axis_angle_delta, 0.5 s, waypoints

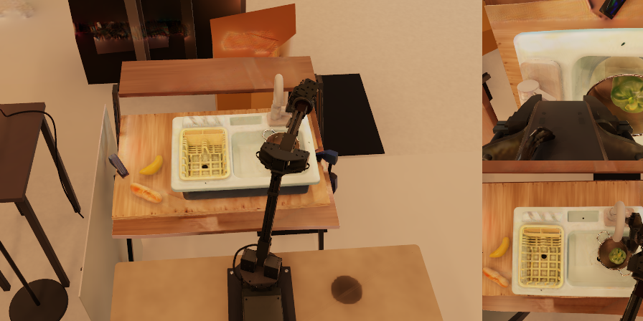R 416 -111 108, 28 19 -94, -96 6 -27, 43. Camera -623 79 1166, 64 -3 -76, -5 -100 0

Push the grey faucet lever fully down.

position: -0.6 -0.1 -0.9; rotation: 0.04 0.98 -0.17 2.6; gripper: 4.2
